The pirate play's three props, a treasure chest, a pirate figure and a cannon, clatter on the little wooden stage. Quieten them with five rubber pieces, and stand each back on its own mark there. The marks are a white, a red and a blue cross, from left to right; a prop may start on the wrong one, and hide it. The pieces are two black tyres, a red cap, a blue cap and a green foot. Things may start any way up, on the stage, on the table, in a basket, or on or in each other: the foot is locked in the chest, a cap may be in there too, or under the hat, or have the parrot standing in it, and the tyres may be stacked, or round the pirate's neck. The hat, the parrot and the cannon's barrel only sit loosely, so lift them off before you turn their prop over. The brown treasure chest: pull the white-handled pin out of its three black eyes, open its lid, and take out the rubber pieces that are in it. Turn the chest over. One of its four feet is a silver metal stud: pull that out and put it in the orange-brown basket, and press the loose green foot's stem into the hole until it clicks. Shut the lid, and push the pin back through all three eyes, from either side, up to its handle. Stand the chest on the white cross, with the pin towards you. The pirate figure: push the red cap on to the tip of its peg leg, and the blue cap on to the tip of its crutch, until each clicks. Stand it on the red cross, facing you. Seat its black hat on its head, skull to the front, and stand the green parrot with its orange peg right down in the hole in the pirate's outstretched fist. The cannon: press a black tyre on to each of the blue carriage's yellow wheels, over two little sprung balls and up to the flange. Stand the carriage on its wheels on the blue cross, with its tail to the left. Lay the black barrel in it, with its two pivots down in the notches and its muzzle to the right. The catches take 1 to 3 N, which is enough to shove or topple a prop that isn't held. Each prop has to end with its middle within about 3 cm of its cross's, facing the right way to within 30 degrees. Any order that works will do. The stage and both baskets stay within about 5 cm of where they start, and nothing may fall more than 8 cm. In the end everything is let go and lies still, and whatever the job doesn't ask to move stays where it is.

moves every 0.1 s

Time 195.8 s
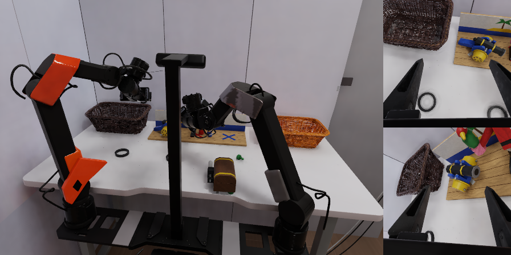C524 R486598494468531590566575497071 L444574486498552586600500503085

R474533511492507510500
R476532514494505507500
R481528514495504505500
R484524511496504504500
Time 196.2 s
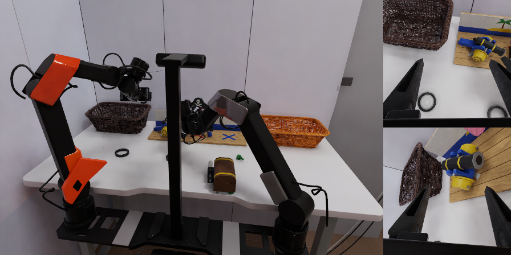C524 R479607499471534589556582487071 L444574486498552586600500503085

R488517510498502502500
R491513510
R494511510
R494509508499500499500
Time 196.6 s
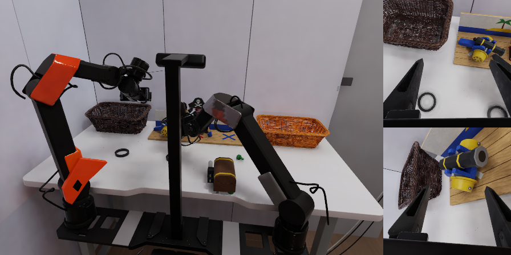C524 R476610502471535589554583486071 L444574486498552586600500503085

R495509507
R496507507499501500500
R497507507
R496508507
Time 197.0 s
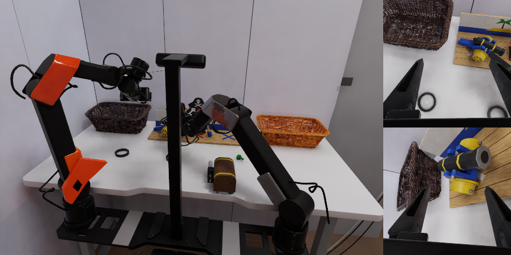C524 R474611504471535589554583485071 L444574486498552586600500503085

R497507505
R499506503
R499504501
R499503500
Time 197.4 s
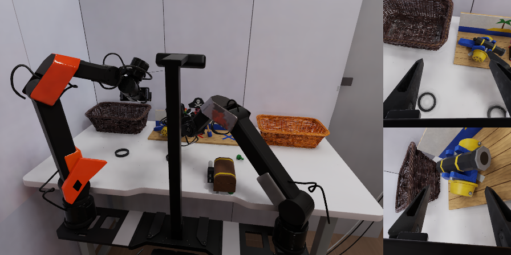C524 R474612505472535589554583485071 L444574486498552586600500503085

R499503500
R499503500
R499502500
hold
hold
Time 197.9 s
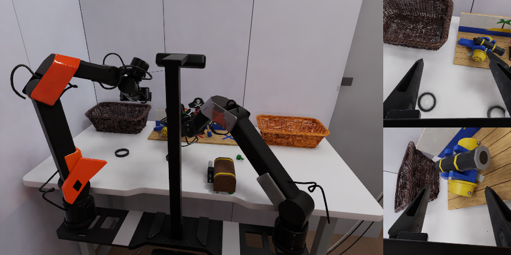C524 R474613506472536589554582484071 L444574486498552586600500503085

hold
R499504509
R498507515
R499508516
R499509514
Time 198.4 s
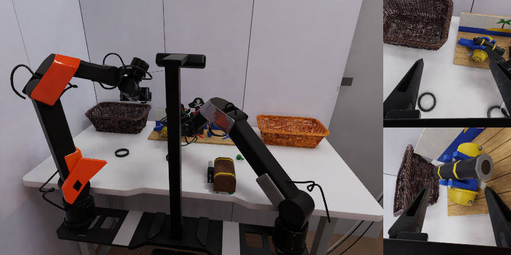C524 R473614510472535589554583484071 L444574486498552586600500503085

R498507511
R498505510
R499505509
R499503507
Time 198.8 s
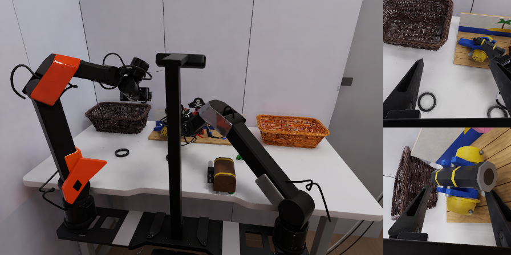C524 R472616513472535589554583484071 L444574486498552586600500503085

R499503506
R498503506
R498504508
R500503505
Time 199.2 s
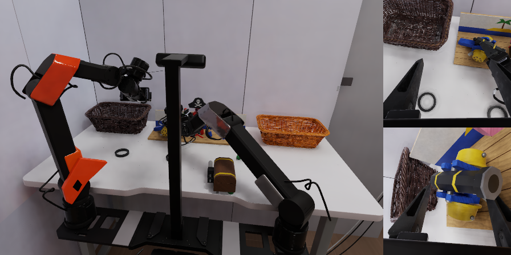C524 R471616516472535589554583484071 L444574486498552586600500503085

R501502503500500500460
R501501501500500500460
R501503500499500499460
R501503500499500499460
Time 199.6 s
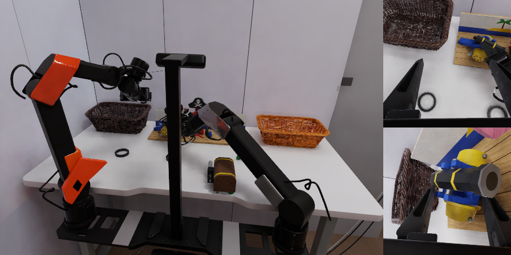C524 R471616516471535589553583485059 L444574486498552586600500503085

R502503500499500499460
R502503500
R501502500
hold
hold
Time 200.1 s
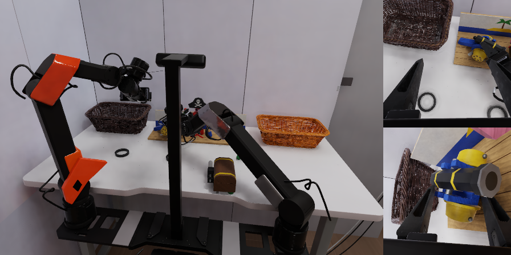C524 R471616516471535589553583485059 L444574486498552586600500503085

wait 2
R501495500
R500488500
R500483500
R499479500
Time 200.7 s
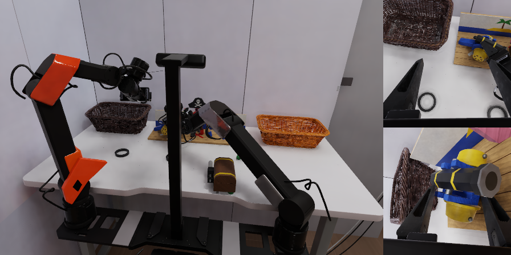C524 R471615516472537588555582483059 L444574486498552586600500503085

R499483500
R499488500
R499489501
R499489501
R499489501
R498489500502500502490
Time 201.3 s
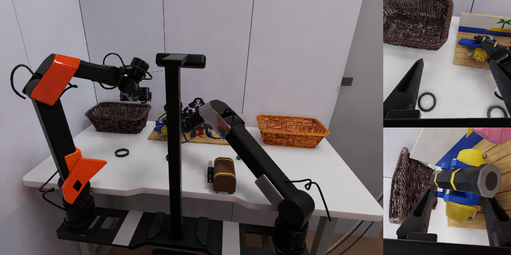C524 R472615516472539588556581482059 L444574486498552586600500503085

R499489500
R499491500
R499491501
R498492501
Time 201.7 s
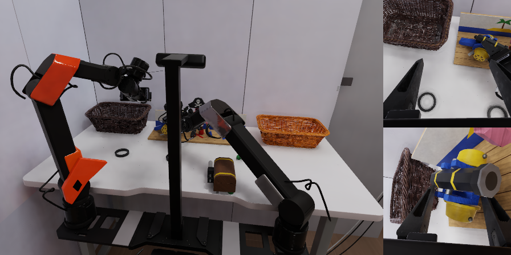C524 R472614516472538588556581482059 L444574486498552586600500503085

R499494501
R499496500
R499498500
hold
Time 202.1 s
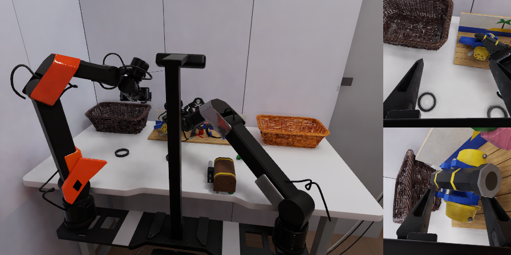C524 R472613516472537588555582483059 L444574486498552586600500503085

hold
hold
R495493491499497501490
R491485483498494501490
R491473478498492502490
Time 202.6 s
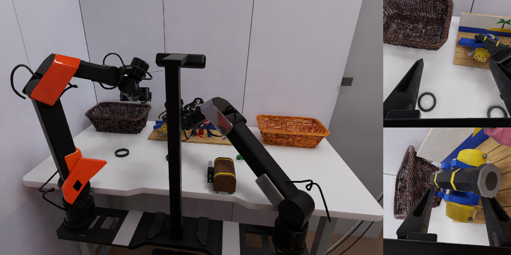C524 R471610513468539586555582483059 L444574486498552586600500503085

R490464476499492503490
R490461476500493503490
R494475485500496502490
R498475488500497503490
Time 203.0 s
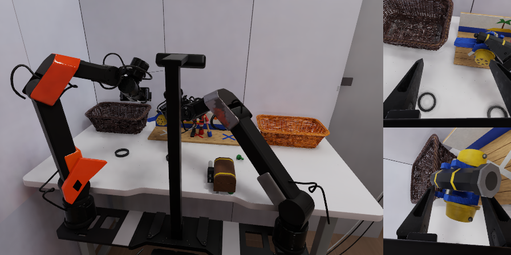C524 R467598506461537584553584488059 L444574486498552586600500503085

R500473489500497503490
R501464487501496503490
R501470491502497503490
R503468494503498503490 L502506497498500501500
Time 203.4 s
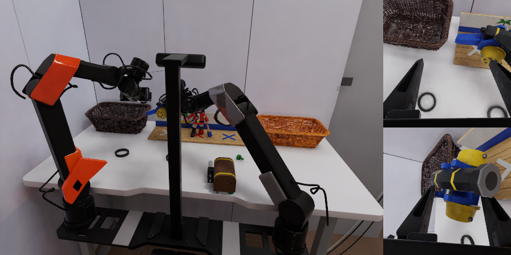C524 R468588503457535583551585490059 L444574486497552585600501503085

R506467496503499503490 L504512495496501501500
R508461497504499503490 L506516493495501501500
R506469498503499503490 L504512495497501500500
R510471503503500502490 L508517492495502501494
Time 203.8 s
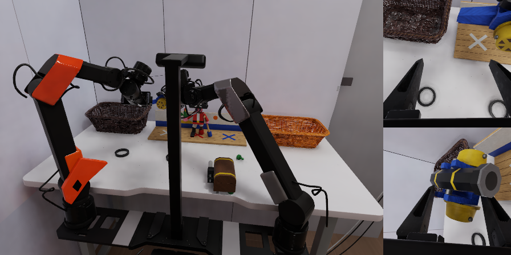C524 R469577501454531583548587494059 L445578484497556583600502502084

R516472508503501501490 L511523488493504501494
R521468512504501501490 L515529484491505502500
R514475507503501501490 L509520489494503502500
R518484510502500499490 L512519488493505502500
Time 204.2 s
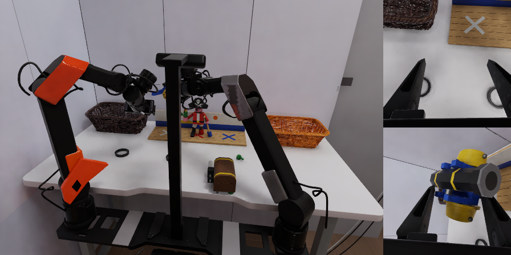C524 R476567505456527585548588497059 L449587480500563577600504496080

R524493516500498496490 L517522483492506501500
R528495520499498495490 L519526480491507501500
R527501519497499495490 L521526479490508501500
R517512511495497495490 L522524478490509500500
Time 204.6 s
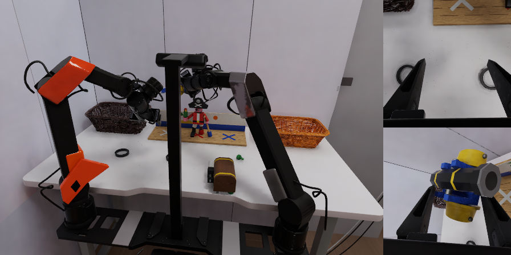C524 R487565511455532584553585497059 L457595472507572569599503486080

R511521507494496494490 L521522478491509500500
R504517503496497496490 L522522478491508500500
R500509502 L524522478491508499500
R499503501 L523522479491508499500
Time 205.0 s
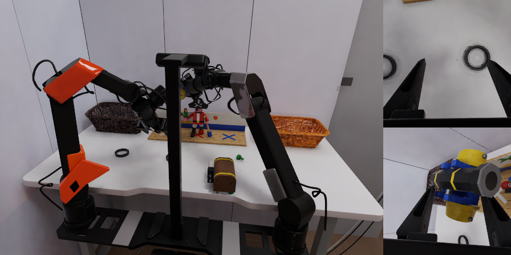C524 R488570511454537581557582495059 L465604464516580558597500474080

R500503501 L521522483492506500500
R499503501 L520521487493504500500
R499503501 L519519489494503499500
R499503501 L516516491495503499500
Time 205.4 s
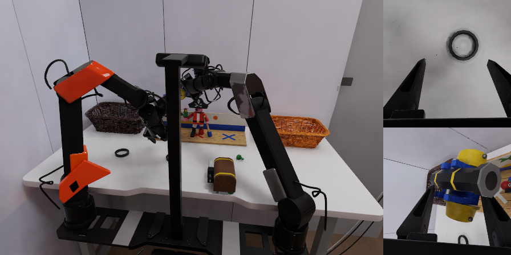C524 R488570512454537580557582495059 L472611459519585549595496469080

R500502501 L510510494497502500500
L506510498
L505510501499500500500
L505510501
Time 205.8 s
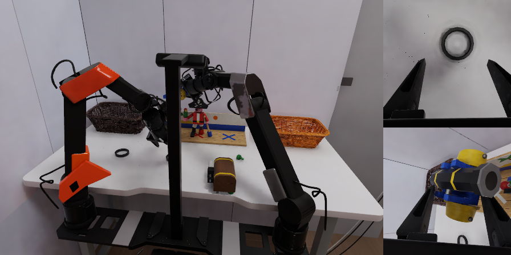C524 R488570512454537580557582495059 L475614458520586547595496468080

L504509501499500500500
L504508501
L503508502499501499500
L503508502
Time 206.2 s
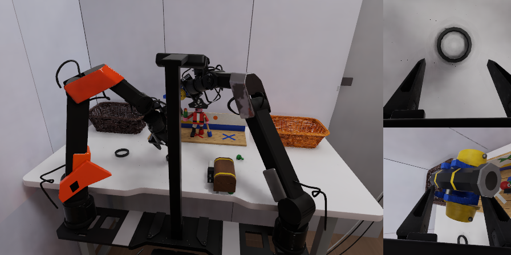C524 R488570512454537580557582495059 L477617458521586546594495467080

L501506502
L501503500
hold
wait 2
L502508504500503500500
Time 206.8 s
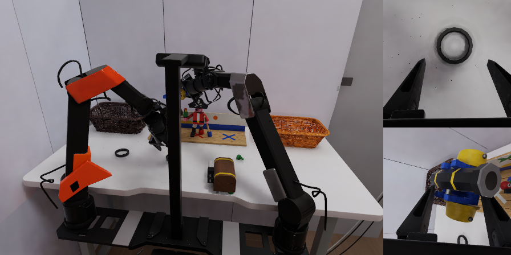C524 R488570512454537580557582495059 L477618459522586546594495466080

L504514507500506501500
L501514507499505501500
L501513506
L501511506
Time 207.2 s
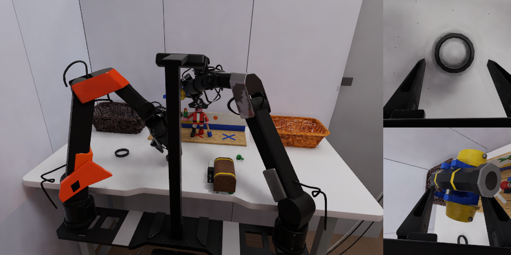C524 R488570512454537580557582495059 L478623461524587544592495461080

L502511505500501501500
L501509504
L501506503
L501506503
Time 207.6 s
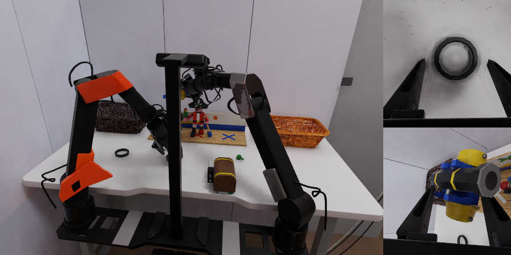C524 R488570512454537580557582495059 L479626463523587544592495460080

L501507503
L501508504
L500505502
L500502501500500500460
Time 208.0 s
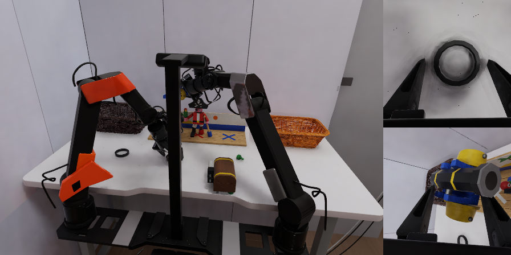C524 R488570512454537580557582495059 L479628464523587544592496460073

L500501500500500500460
L500500500500500500460
L500500500500500500460
L500500500500500500460
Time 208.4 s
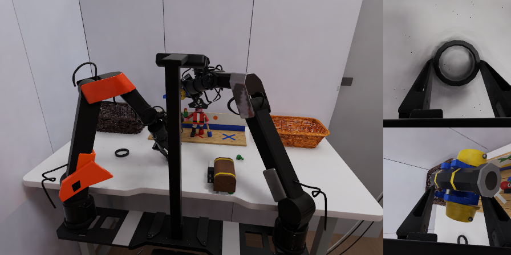C524 R488570512454537580557582495059 L479628464523587544592496460058

L500500500500500500460
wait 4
R505493492501502499490 L500490500
R511486485502504497490 L500479500
R516478475503504496490 L500476500497500499490
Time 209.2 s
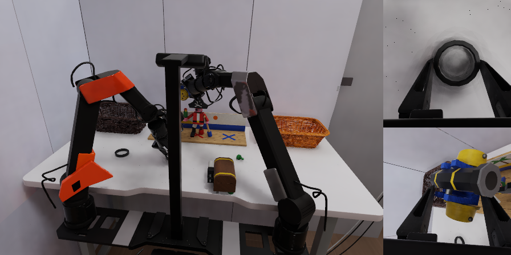C524 R491570510458538582560580493059 L479625463522588542591496460058

R517470469503503497490 L500477501494500497490
R517470468503503497490 L498481501493499498490
R519473468503502497490 L497485501491499497490
R521479467502501497490 L498488500489499496490
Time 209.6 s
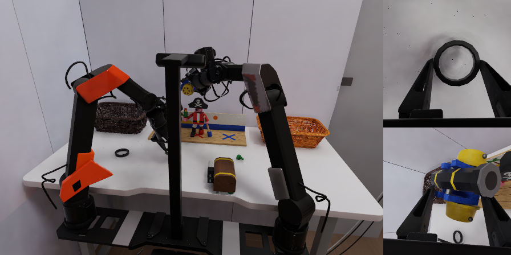C524 R497561499463537585563577493059 L478620462525592531591488461058

R521481466502501497490 L497490501489499496490
R521483465502500498490 L498491501489499495490
R521485463502498498490 L498493500488498495490
R521487463502498498490 L498495500488498496490
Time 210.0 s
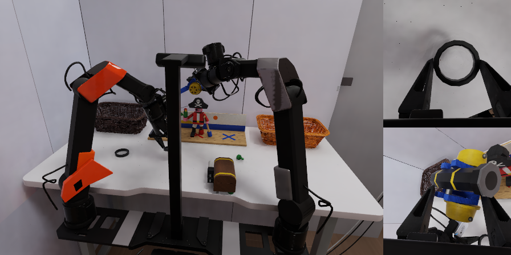C524 R504557487464538585566575495059 L477616462531594515591476465058

R520491462501496499490 L499496499489498496490
R519495461501494500490 L498496499489498495490
R519499462500494499490 L498496499488498495490
R516504462500492500490 L498496499488498496490
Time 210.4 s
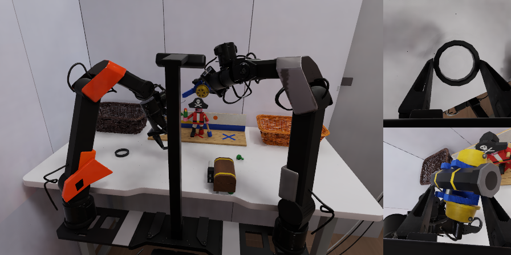C524 R510556474457538582567574501059 L477615461537593500589465472058

R511509461499489501490 L499496499488498496490
R510512463499489500490 L498497498489498495490
R505517465499488500490 L498497499488497495490
R502519467499486502490 L497496497486496495490
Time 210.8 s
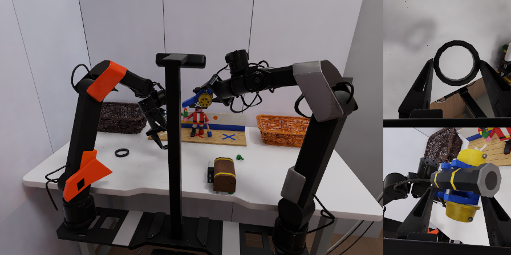C524 R510561460443539572565575512059 L476613459544589485587454482058

R500518474498489501490 L498497499489497496490
R498521478498489501490 L498497499489496495490
R491523476498485503490 L498496498486496494490
R495520483498489501490 L497498499490497496490
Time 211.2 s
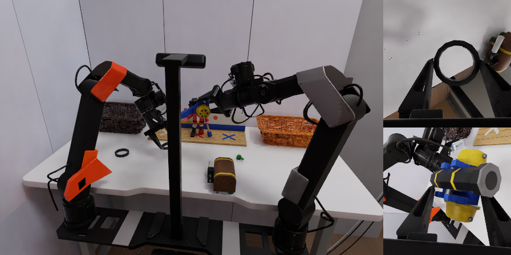C524 R507569451429538559560577522059 L475612458551582473584446495058

R493522485497489500490 L498498500489496496490
R487523483498485503490 L499495497485495494490
R490520487498489501490 L498498500490496497490
R490527490497490500490 L498499500490496497490
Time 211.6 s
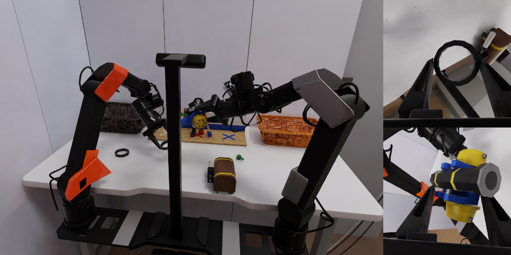C524 R503575446419536546553579531059 L475610458557573464580441507058

R484529489497486502490 L498495499486495494490
R488526491497489500490 L497497500490496496490
R488530495496490499490 L498499501491496497490
R484533493497487501490 L499496499488495495490
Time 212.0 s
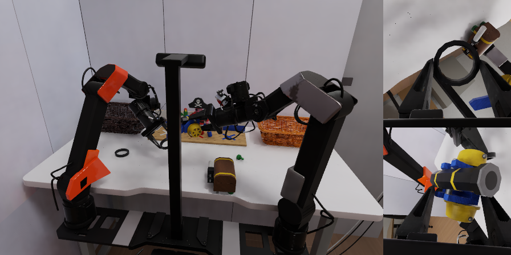C524 R497582442411533531544581539059 L475609457564563457575438521058

R486530494497489501490 L499497499489495497490
R486535496496490499490 L498499501490495498490
R483538497497489499490 L499497500489495496490
R482539498498489500490 L499497500488495496490
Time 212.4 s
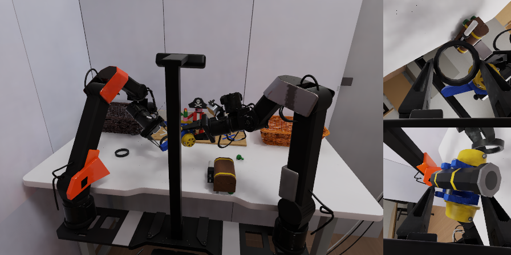C524 R492592442407531518536582545059 L474607457571553453570438535058

R489531498497494499490 L499499500493497499490
R492528498497496498490 L500500499493497499490
R491522498498496498490 L501498498491496498490
R491522498498496498490 L500499497490495498490
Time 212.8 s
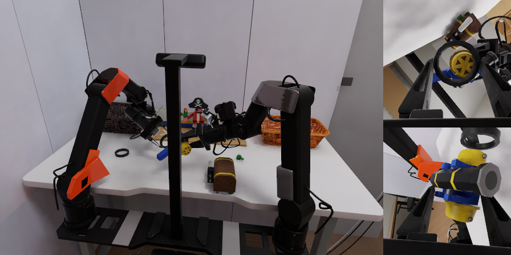C524 R488600442406532512534582546059 L474606457574545451566440545058

R493520497498496498490 L500500498492496499490
R496513498 L502500496495498499490
R498508497 L504500494
R499505497 L505500493498499500490
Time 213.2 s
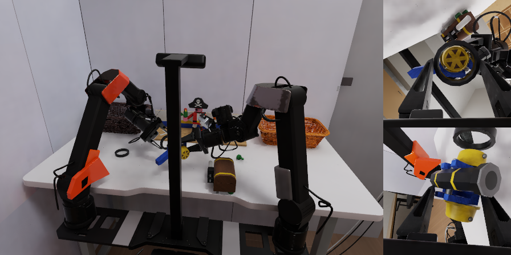C524 R487603442406533510534582547059 L475607456576541450564443552058

R500503497 L506498492
R500503497 L505497492
R500503497 L505497492500500499490
R500503497 L504497495
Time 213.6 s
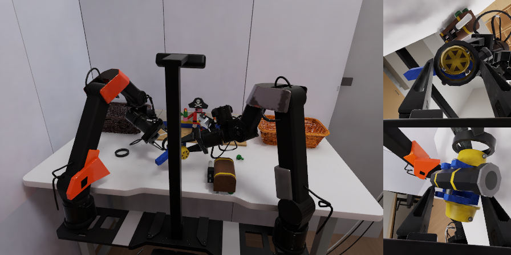C524 R486603442406533510533582547059 L477607453577540450564444553058

R500503498 L502498497
R501502499 L501498499
L500498499
L500498499
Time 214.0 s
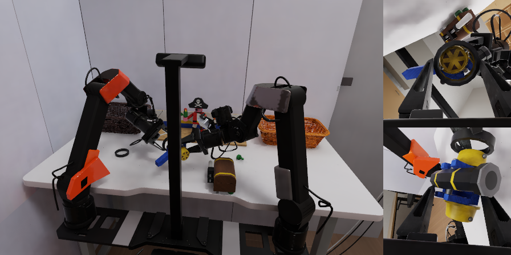C524 R486604441406533509534582546059 L477607453577540450563444553058

L500498499
L500498499
hold
hold
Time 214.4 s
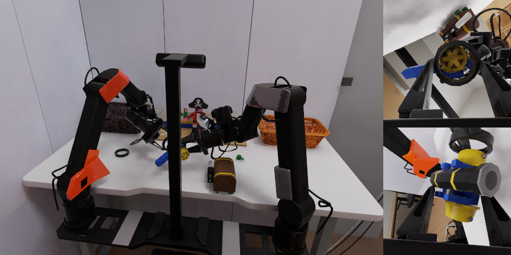C524 R486604441406533509534582546059 L477606453577540451563443553058

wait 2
L501503499498499499490
L502505498497498498490
L501505498498499498490
L500503499
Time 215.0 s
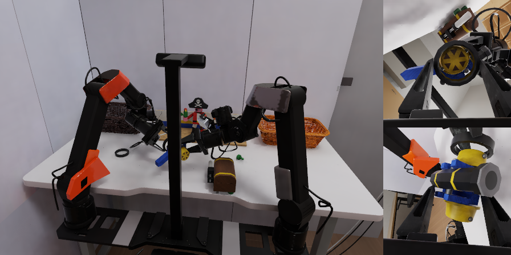C524 R486604441406533509534582546059 L477607452579537451561444556058

hold
hold
hold
L500503500
L500505500500499501490
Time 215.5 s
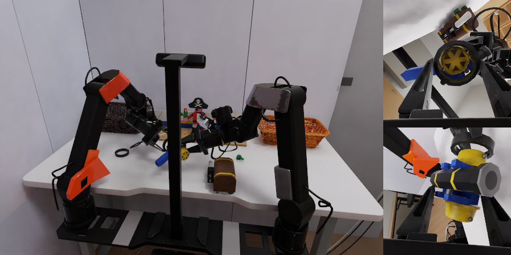C524 R486604441406533509534582546059 L477608452579537451561443555058

L500504500
hold
hold
hold
L501499499
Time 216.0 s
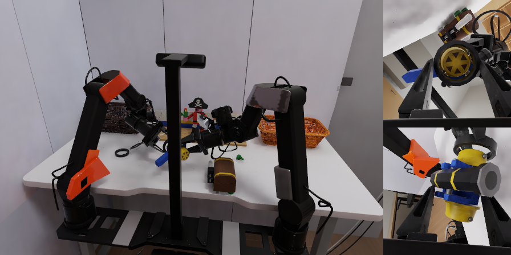C524 R486604441406533509534582546059 L478609452579537451561444556058

L503498497
L504498495
L504499494
L504499494
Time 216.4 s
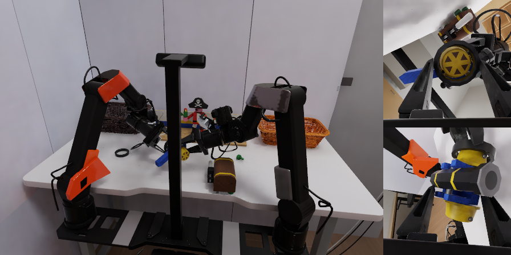C524 R487604441406534509534582546059 L479608450579538451561444556058

L505499494
L505499493
L505499494
L503499496
